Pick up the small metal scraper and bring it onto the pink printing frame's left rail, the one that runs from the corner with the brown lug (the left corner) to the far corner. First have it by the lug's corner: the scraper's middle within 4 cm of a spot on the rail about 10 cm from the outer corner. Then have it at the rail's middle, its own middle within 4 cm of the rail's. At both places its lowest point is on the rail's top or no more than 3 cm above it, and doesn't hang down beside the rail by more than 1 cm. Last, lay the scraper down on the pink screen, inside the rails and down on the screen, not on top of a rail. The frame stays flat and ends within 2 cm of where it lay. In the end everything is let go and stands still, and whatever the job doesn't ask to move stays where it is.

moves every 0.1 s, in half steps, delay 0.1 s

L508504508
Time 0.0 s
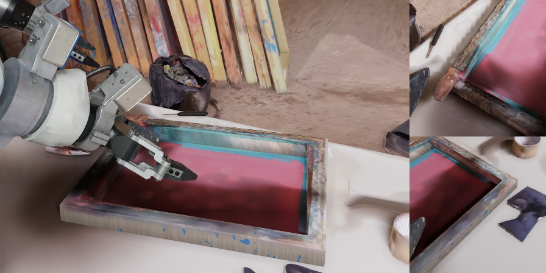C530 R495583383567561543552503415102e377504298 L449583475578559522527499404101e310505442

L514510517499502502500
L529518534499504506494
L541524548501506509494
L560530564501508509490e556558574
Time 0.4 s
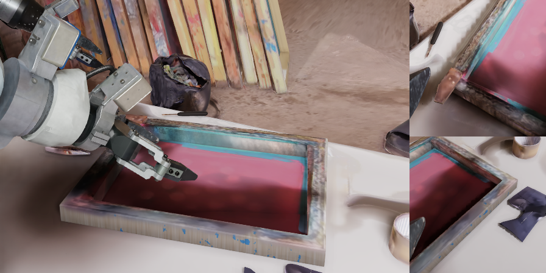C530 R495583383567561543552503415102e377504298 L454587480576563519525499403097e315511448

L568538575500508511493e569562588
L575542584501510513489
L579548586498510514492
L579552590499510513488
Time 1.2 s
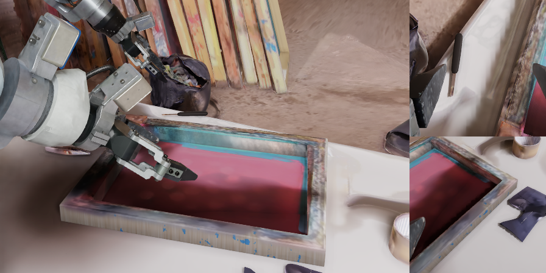C530 R495583383567561543552503415102e377504298 L481606508565576508512500401074e348527478

L549580564500510515492
L530580543499506513492
L522568531499504508495
L507552514
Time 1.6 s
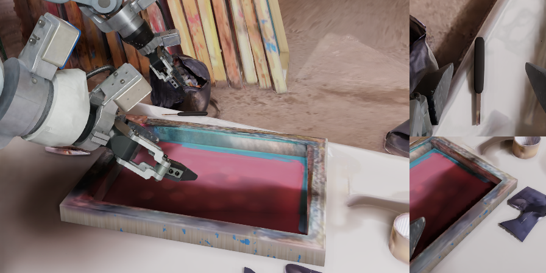C530 R495583383567561543552503415102e377504298 L490621519559581504506500400063e366528489

L501536507
L499518502
L500506500
hold
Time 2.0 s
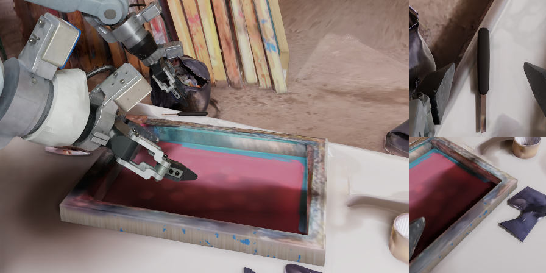C530 R495583383567561543552503415102e377504298 L490627520558582503506500400062e370529489

hold
hold
hold
L504506502
L506514502
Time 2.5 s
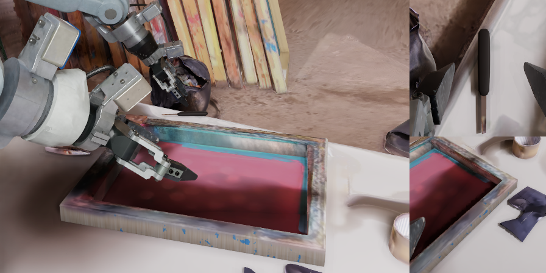C530 R495583383567561543552503415102e377504298 L491627520558582503506500400062e371529489

L507526503500502500485
L507534503500504500485
L505536504501502503479
L502536501501500503487
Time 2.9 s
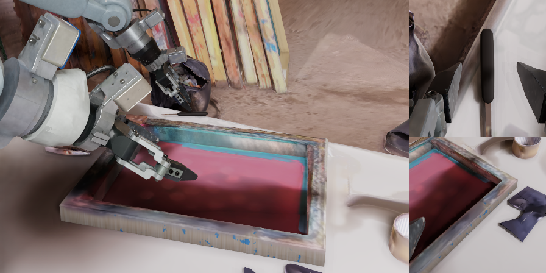C530 R495583383567561543552503415102e377504298 L492632521558582502504500400045e375529489

L501528498500500500489
L498522499500500500495
L497512501499500502463
L501504498500500500465
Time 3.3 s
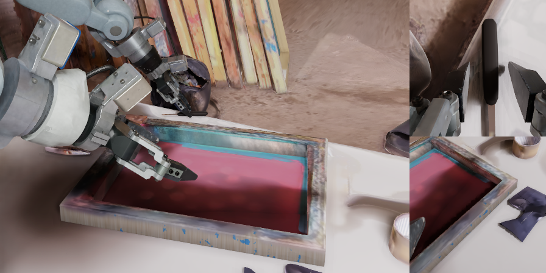C530 R495583383567561543552503415102e377504298 L492637521557582502503500400023e378530488

L500500500500500500477
L499502497500500500487
L499502497500500500487
L499502497500500500487
L498490499
L500478500
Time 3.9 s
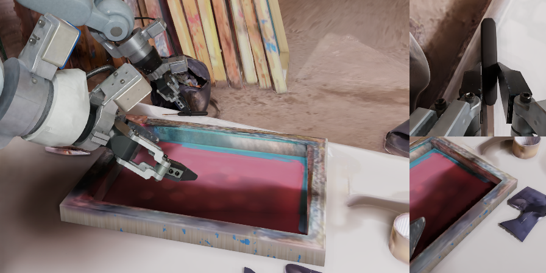C530 R495583383567561543552503415102e377504298 L492636520557582502503500400014e377530489

L501454503500502500490
L501438503500504500490
L503420484499512497490
L500412463499518497490
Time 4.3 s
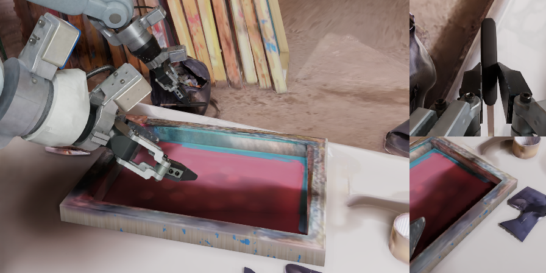C530 R495583383567561543552503415102e377504298 L492626520557582500500500400014e372528491

L492440427501522498490
L487468397501524498490
L482506384498522499490
L483520397500520500490
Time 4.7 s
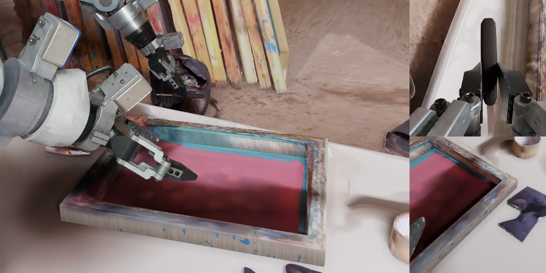C530 R495583383567561543552503415102e377504298 L490618506557582492486500401014e366525493

L487530423500514500490e494500498
L490530437498512499490e501502498
L491526466499506502490
L494520482
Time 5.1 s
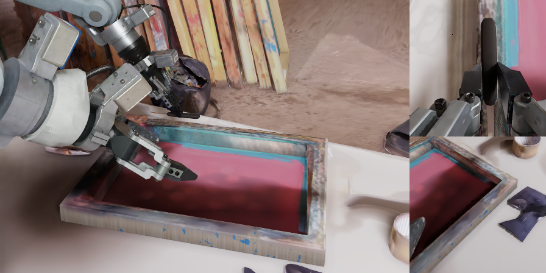C530 R495583383567561543552503415102e377504298 L487623491556582487477500403014e364526491

L498512488
L498506495
L500500500
hold
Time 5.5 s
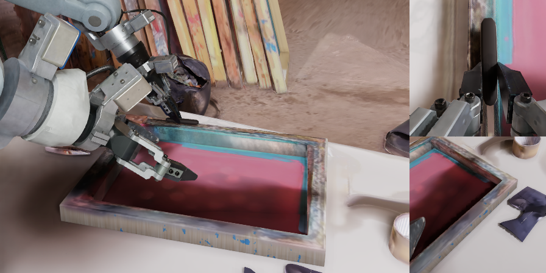C530 R495583383567561543552503415102e377504298 L487625489556582486477500403014e365527490

hold
L514500497
L529500493
L550498489
L559498488
L569498486
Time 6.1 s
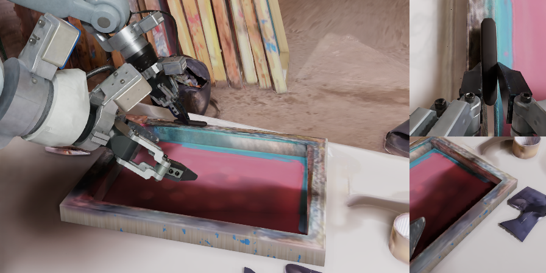C530 R495583383567561543552503415102e377504298 L495625487556582486477500403014e371529489

L571498487
L571498487
L570500488
L559500490
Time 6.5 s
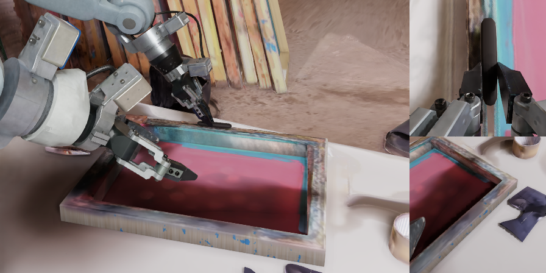C530 R495583383567561543552503415102e377504298 L509625484556582486477500403014e383531486

L550500491
L532500496
L521500496
L508502501
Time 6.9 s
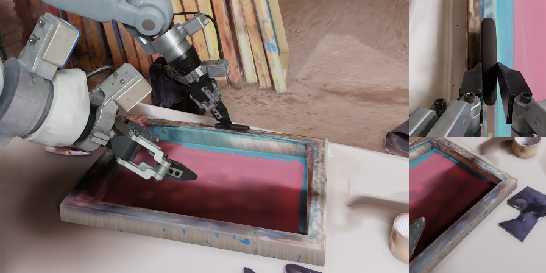C530 R495583383567561543552503415102e377504298 L516625482556582486477500403014e391531485

Le505494509
Le502494510
L502498505
L502498505
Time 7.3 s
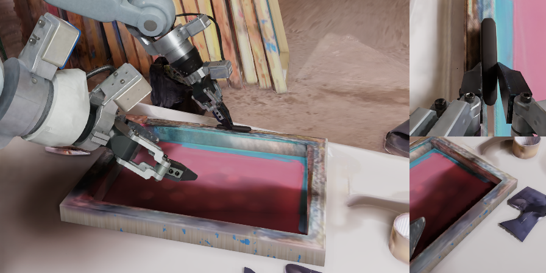C530 R495583383567561543552503415102e377504298 L517625482556582486477500403014e392531485

L501498503
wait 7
L499496493
L495492485
L492490468
L488488458
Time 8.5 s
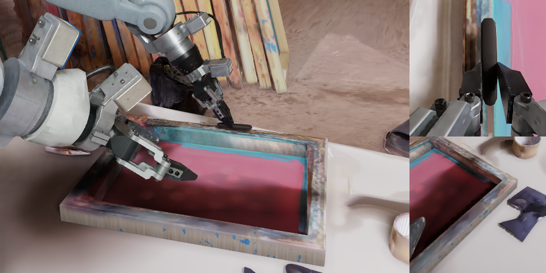C530 R495583383567561543552503415102e377504298 L516624480556582487477500403014e390531485

L484490441
L483492428
L482504419
L482514420
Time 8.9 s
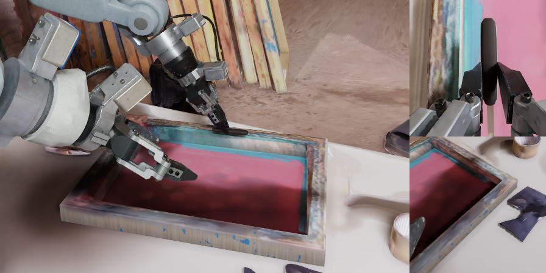C530 R495583383567561543552503415102e377504298 L514622470556582487477500403014e387533481

L484536436500502500490e493508480
L485552453e504506486
L490556478
L493550491
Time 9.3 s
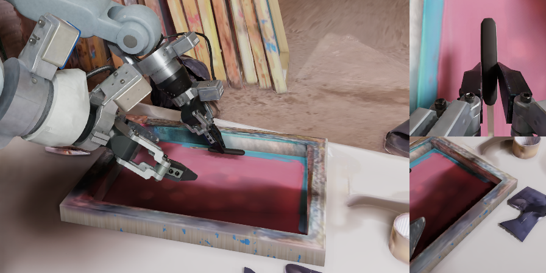C530 R495583383567561543552503415102e377504298 L511630459556582486476500403014e386535477

L498534499
L498524499
L499510497
L499506497
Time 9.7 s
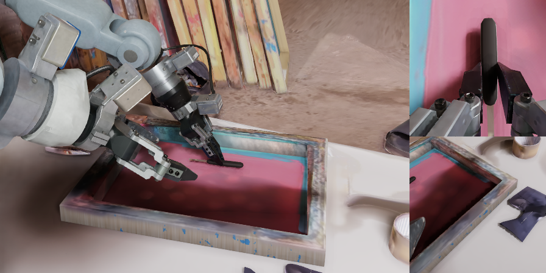C530 R495583383567561543552503415102e377504298 L511635459556582487477500403014e388536476

hold
hold
L500500496
L500500496
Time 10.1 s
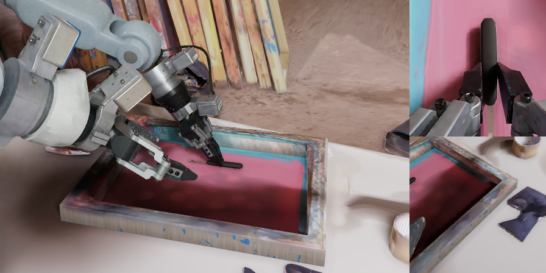C530 R495583383567561543552503415102e377504298 L511635459556582487477500403014e388536475

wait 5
L500500500500500500522
L500500500500500500522
L500500500500500500519
L500500500500500500506
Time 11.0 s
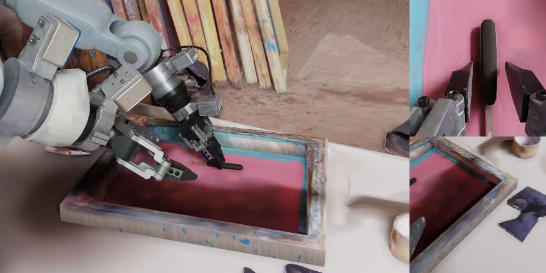C530 R495583383567561543552503415102e377504298 L511635459556582487476500403031e388536475

hold
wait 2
L498490499500500500505
L497482501500500500505
L493464506500500500514
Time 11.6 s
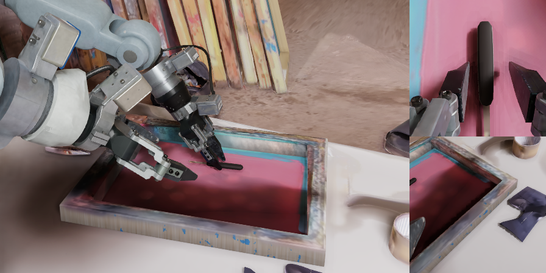C530 R495583383567561543552503415102e377504298 L511634458556582486476500403037e387536476

L492452509500500500511
L493436506501500498518
L492428503499500497512
L492434503499500497508e475486533
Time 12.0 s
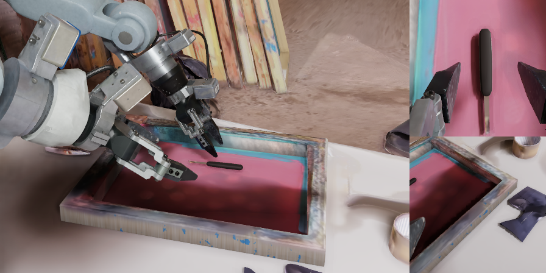C530 R495583383567561543552503415102e377504298 L508623459556582486476500403057e382534479

L493444506e484484532
L494462504
L499472502
L497490503
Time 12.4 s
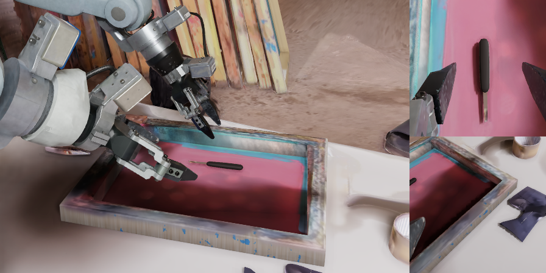C530 R495583383567561543552503415102e377504298 L507614459556581486475500403059e379533483

L498498506
L498502506
L499500506
L499500506
L500500504
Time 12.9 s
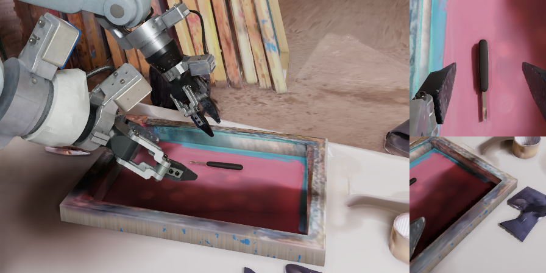C530 R495583383567561543552503415102e377504298 L507614459556581486476500403059e379532483

hold
hold
hold
hold
